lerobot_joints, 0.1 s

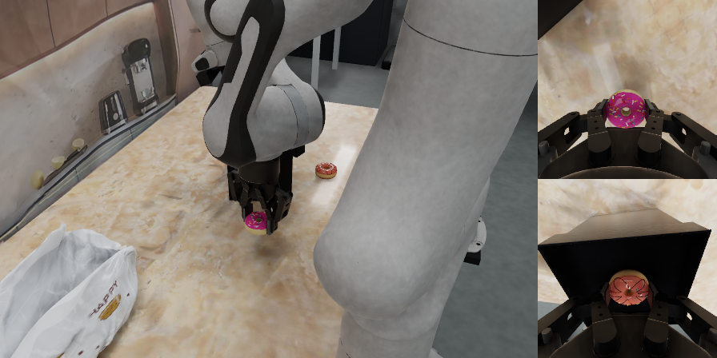R joints -14 -6 12 -144 -4 116 -56, 358 -247 169, -36 -8 -93, 22 -98 0, 48. L joints -17 -6 -26 -164 -7 158 25, 268 -16 82, 0 0 -100, -96 29 0, 48. Camera -3 623 631, 31 -78 -55, -93 -37 0
{"right_j1.pos": -13.6, "right_j2.pos": -6.4, "right_j3.pos": 12.4, "right_j4.pos": -143.9, "right_j5.pos": -4.1, "right_j6.pos": 116.5, "right_j7.pos": -56.4, "right_grip.pos": 57, "left_j1.pos": -17.2, "left_j2.pos": -6.0, "left_j3.pos": -26.5, "left_j4.pos": -163.6, "left_j5.pos": -6.9, "left_j6.pos": 158.1, "left_j7.pos": 24.8, "left_grip.pos": 57}

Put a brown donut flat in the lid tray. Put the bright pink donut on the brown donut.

{"right_j1.pos": -13.6, "right_j2.pos": -6.4, "right_j3.pos": 12.4, "right_j4.pos": -143.9, "right_j5.pos": -4.1, "right_j6.pos": 116.5, "right_j7.pos": -56.4, "right_grip.pos": 70, "left_j1.pos": -17.2, "left_j2.pos": -6.0, "left_j3.pos": -26.5, "left_j4.pos": -163.6, "left_j5.pos": -6.9, "left_j6.pos": 158.1, "left_j7.pos": 24.8, "left_grip.pos": 57}
